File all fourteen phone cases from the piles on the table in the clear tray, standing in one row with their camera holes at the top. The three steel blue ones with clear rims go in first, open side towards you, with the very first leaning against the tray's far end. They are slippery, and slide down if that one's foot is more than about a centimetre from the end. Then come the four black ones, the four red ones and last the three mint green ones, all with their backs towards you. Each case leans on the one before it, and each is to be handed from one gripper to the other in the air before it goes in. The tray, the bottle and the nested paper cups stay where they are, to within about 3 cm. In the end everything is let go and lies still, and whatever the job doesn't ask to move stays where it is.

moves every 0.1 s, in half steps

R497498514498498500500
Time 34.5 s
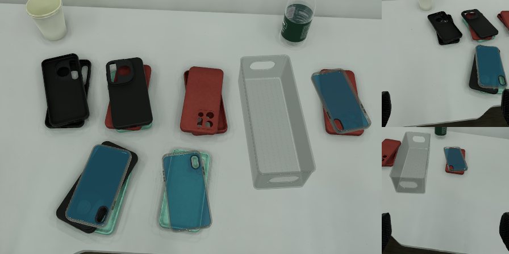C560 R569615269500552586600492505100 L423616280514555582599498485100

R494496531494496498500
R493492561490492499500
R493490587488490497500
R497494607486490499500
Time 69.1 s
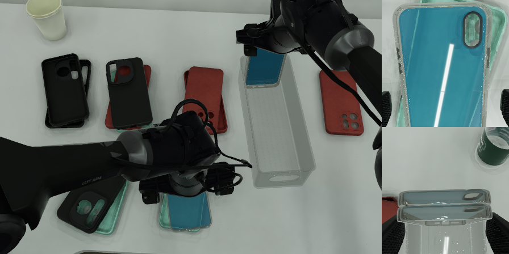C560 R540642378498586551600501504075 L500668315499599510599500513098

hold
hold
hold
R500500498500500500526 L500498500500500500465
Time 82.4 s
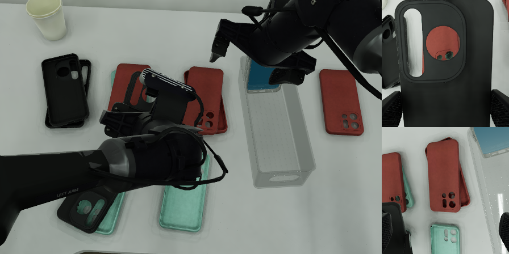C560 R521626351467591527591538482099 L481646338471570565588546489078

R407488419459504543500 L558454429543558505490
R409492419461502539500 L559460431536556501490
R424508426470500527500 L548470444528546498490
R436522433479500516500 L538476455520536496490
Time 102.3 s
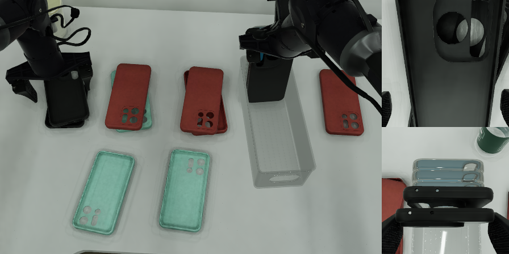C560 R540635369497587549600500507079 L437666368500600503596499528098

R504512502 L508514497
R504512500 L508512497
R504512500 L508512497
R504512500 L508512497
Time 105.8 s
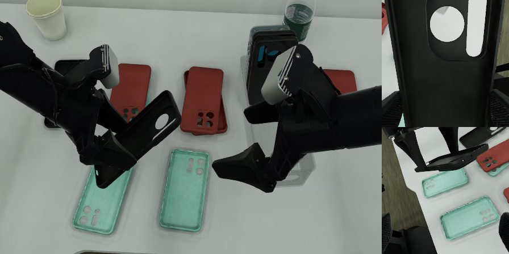C560 R515609308424562518541526587099 L481631318564576485521464409078

R467450420535470537500 L570456396538556453490
R470454430537476535500 L560460401536550455490
R473458436537480535500 L553462409537544457490
R470484452528486528500 L540468428529532464490
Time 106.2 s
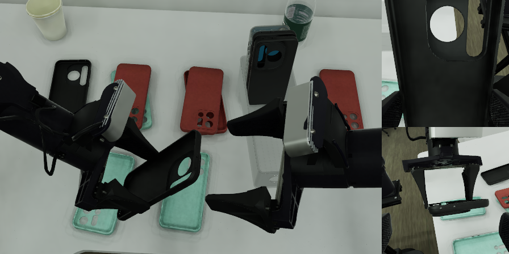C560 R510603298411543518526513596099 L490627302575563480488482402078

R467506467522490520500 L530472445524524472490
R468524483511496511500 L518480470513512483490
R469534492506498503500 L511484485507506489490
R474536498 L505488494502502494490
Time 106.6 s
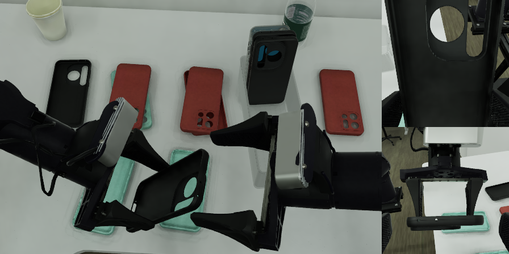C560 R505605296408536518522507597099 L493625297578558479480491402078

R478536498 L504488496
R486526497 L504490496
R492518495 L504488496
R496512494 L504490496
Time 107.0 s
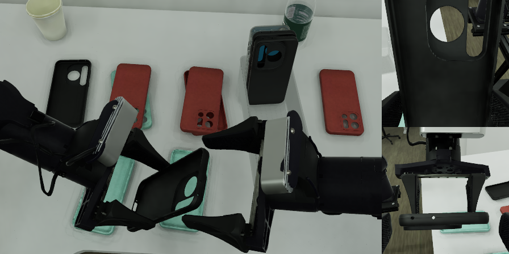C560 R504608296409536519522506597099 L493624297579558479480491402078

R498510494 L504494496
R498510494 L502496496
R498510494 L502496496
R498508494 L500498496
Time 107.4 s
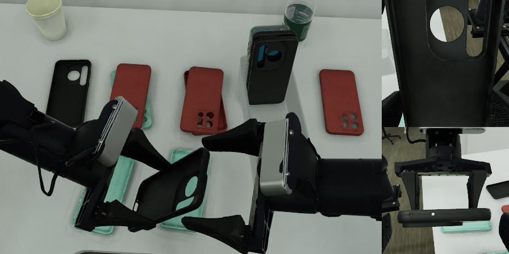C560 R504609296409536518522507597099 L493624297579557479480491402078

R498504496
hold
hold
hold
hold
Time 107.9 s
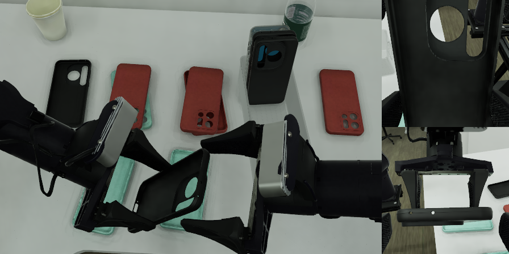C560 R503609295408536518522507597099 L493624297579557478480491402078

R500500500500500500469
R500500500500500500469
R500500500500502500482
R500500500500500500490
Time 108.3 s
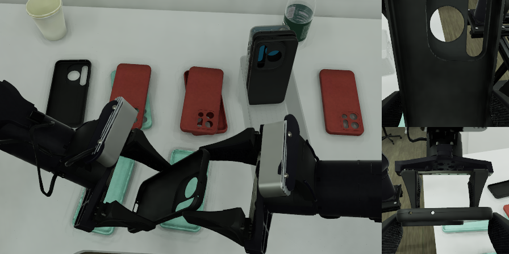C560 R503609295408536518522507597079 L493624297579557478480491403078

R500500500500500500490
R500500500500500500490
L500498500500500500522
L500498500500500500522
L486490505500500500514
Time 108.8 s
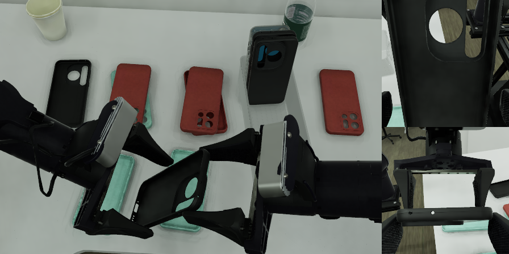C560 R503610295409536518522507597079 L493623296579557478479491403098

L475482508
L456480526497492508500
L443484545493484517500
R500480500 L443506567483472532500
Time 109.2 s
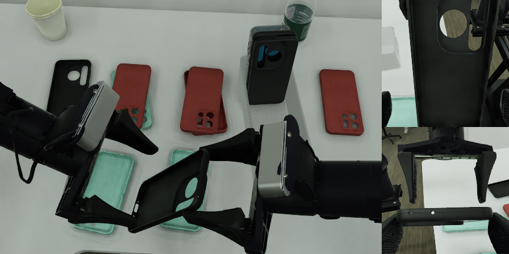C560 R503610295409536518522508597079 L487620301578559480484489402098

R500462500 L448526580473464540500
R501440516494502497490 L451542590466458545500
R504426530491502491490 L450552596464452547500
R515434557485508483490 L446556599466450547500
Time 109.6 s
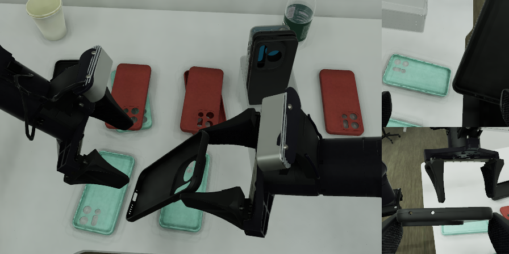C560 R503601299410539518524510597079 L480624315567573486510472404098

R527454580478516474490 L442556599468446545500
R545480605471528466490 L438556599472444544500
R558492616467536463490 L434554600475442542500
R570510617467546461490 L430552600479440542500
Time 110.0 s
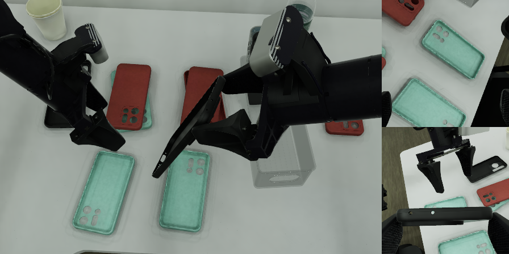C560 R509597316421557522540519590079 L471632330552585492544465418098

R576522616467552461490 L428552600481438542500
R581534612469558460490 L424550601483434540500
R583538608471564462490 L422550601487432537500
R585540603477570464490 L418548599491432537500
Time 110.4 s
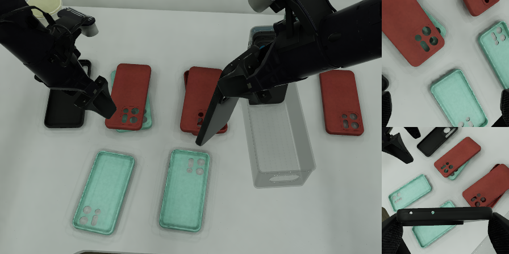C560 R520604333445578530569522569079 L461639346535594499576471442098

R587538603483572465490 L416548599493432535500
R582534600489574469490 L414544597497430534500
R580530598496576470490 L411542594501430532500
R569522589504570476490 L416538583502436530500
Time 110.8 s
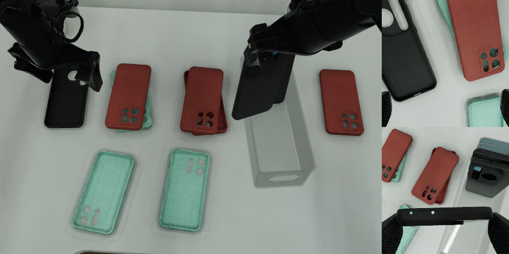C560 R532611347471588538592513538079 L450645359519598505594483470098

R563512583510566477490 L424532572506444526500
R548500568515550483490 L437526559506456520500
R535492555515538489490 L448520548507464515500
R521484536514522495490 L463514533505476512500
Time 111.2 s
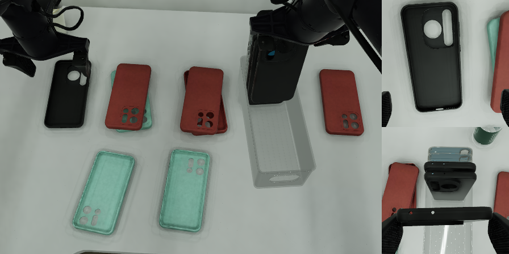C560 R540616358496589545600501508079 L441649368506599510600494497098

R512480523512512497490 L476510520505486508500
R505478516510504499490 L483506513502494506500
R503480514510502499490 L485506511
R503480514510502499490 L485506509
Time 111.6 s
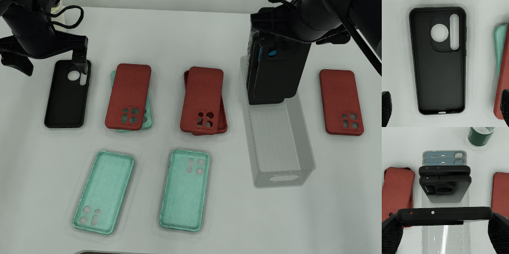C560 R541616358497589546600500505079 L440649369504599511600496500098

R503480514510502499490 L487506509
R503484510508500499490 L489504509
R500488506 L493502507
R500492502 L496500504
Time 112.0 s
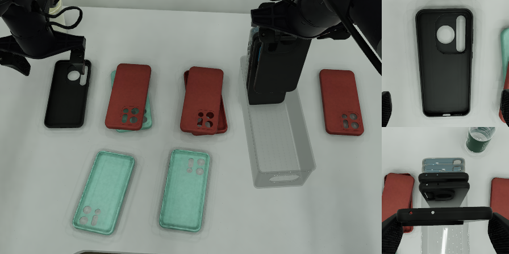C560 R541614360498587548600500504079 L438650370503599511600497501098

R502494500
R500496500
R500496500
R502496500
hold
R500512500 L500506502
R500526502498500498490 L502512504498500500500
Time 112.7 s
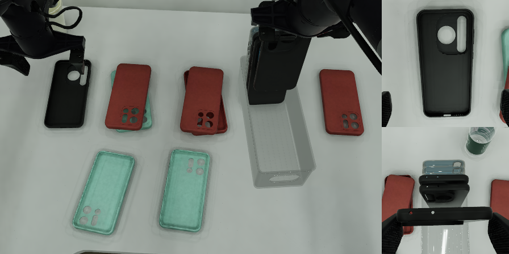C560 R541614361498587549600500505079 L438650370502599511600497501098

R500548504 L502526504496500500500
R500570504494502497490 L502536504492500501500
R500580506492502499490 L504546504490500501500
R499584508492502499490 L504550504490502501500
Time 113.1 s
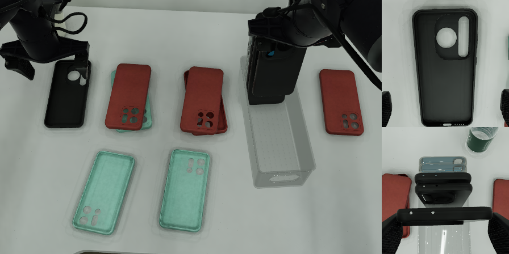C560 R541622362498587549600499505079 L438656371502600508600498501098

R499578508492500499490 L504552500490502501500
R500570506492500499490 L504548498492502501500
R502552504494500498490 L504532500
R502546504494502498490 L504526502
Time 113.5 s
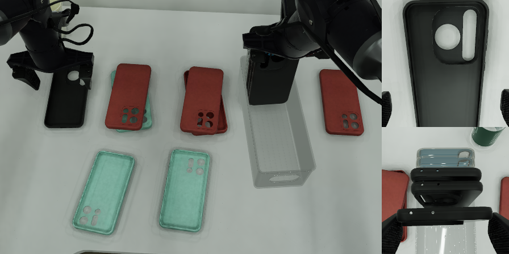C560 R540629363498588548600499505079 L438664371501600503600499501098

R502544504494502498490 L504524504
R502540502494502498490 L504520502
R502538502492502499490 L504522498
R504534504492502499490 L502524494
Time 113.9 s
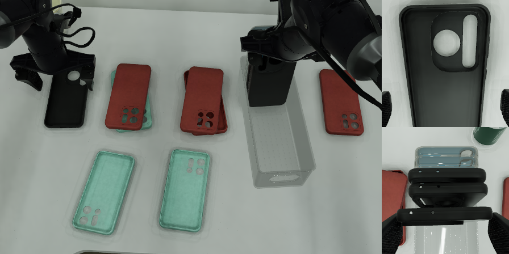C560 R540632364499588547600499505079 L438666372501600505600499501098

R504530504492502501490 L502520494
R504522504494502500490 L502520496
R504518504494502500490 L504520496
R504518504492502501490 L504522496
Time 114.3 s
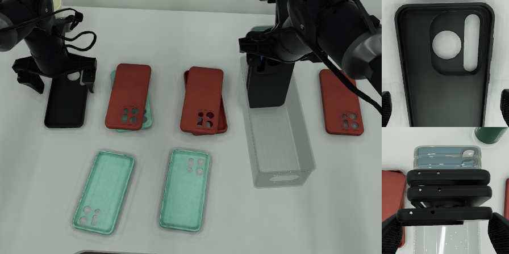C560 R539634365499588547600499505079 L438668372501600505600499501098

R506518503492502501490 L502520494
R508518499492502499490 L502516494
R508518495492502499490 L502510494
R508518495492500499490 L502508494
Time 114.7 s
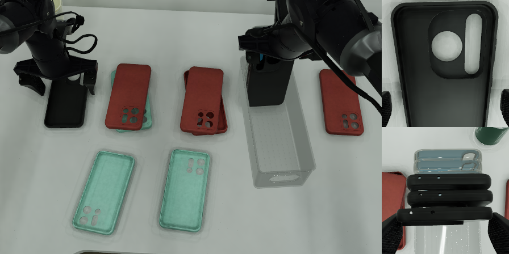C560 R539634366499589546600499505079 L439670372501600505600499501098

R508518495492500499490 L502506494
R508518495492502499490 L502506494
R506514496494502500490 L502506496
R502510496 L502504498
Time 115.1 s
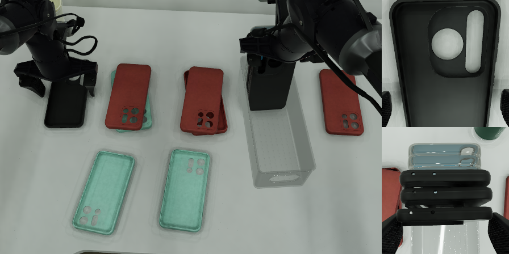C560 R540636365499590544600499505079 L438671372501600504600499501098

hold
hold
hold
R502502498500500500522 L500500500500500500469
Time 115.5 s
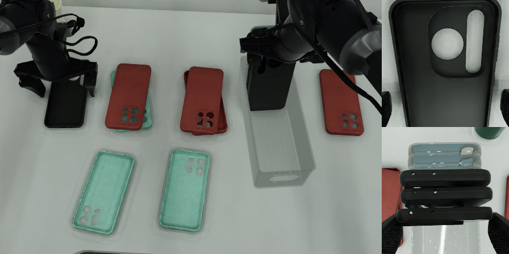C560 R540636365499590543600499504082 L438671372501600504600499501092

R502502500500500500522 L500500500500500500469
R500502500500500500514 L500500500500500500482
L500500500500500500490
L500500500500500500490
L500500500500500500490
R499486492 L500480500
R499470486 L500462500
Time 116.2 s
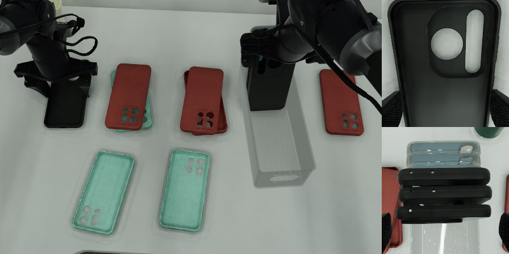C560 R540636365499590543600499504099 L438671371501600504600499501078

R489454463496490502500 L513436483499514492490
R479440443492480505500 L525410466499528484490
R457448421489460509500 L544406444500548474490
R440464409487446513500 L556416427499560468490
